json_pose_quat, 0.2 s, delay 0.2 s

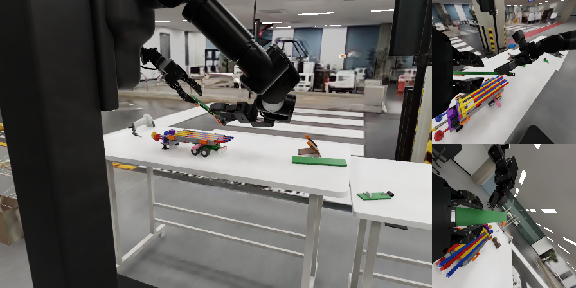R 434 -136 195, 12 99 -7, 78 -13 -62, 45. L 424 -57 254, 46 -54 -70, -48 51 -71, 30. Camera -728 -628 412, 89 37 -27, 39 -92 0
{"right": {"position": [0.434, -0.136, 0.195], "rotation": [0.596, -0.674, -0.279, -0.335], "gripper": 0.045}, "left": {"position": [0.424, -0.057, 0.254], "rotation": [0.129, -0.332, 0.860, -0.366], "gripper": 0.030}}

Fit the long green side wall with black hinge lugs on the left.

{"right": {"gripper": 0.000}, "left": {"position": [0.433, -0.068, 0.234]}}
